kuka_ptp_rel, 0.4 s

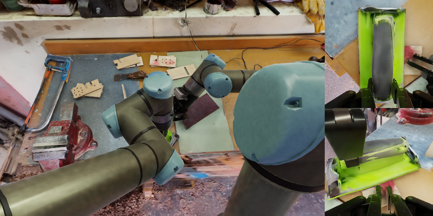R joints 87 -64 111 -107 -55 45, 441 -43 20, -38 60 -71, 85 53 0, 11. L joints 34 -79 121 -133 -94 72, 361 -26 57, -4 -6 -100, 80 -60 0, 32. Camera 100 4 742, 48 -5 -87, -6 -100 2

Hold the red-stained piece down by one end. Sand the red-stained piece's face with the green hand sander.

R: GRIP(11.7)
L: PTP_REL {A1 -3.12, A2 0.35, A3 -0.02, A4 -0.75, A5 -2.80, A6 1.62}
L: GRIP(0.3)
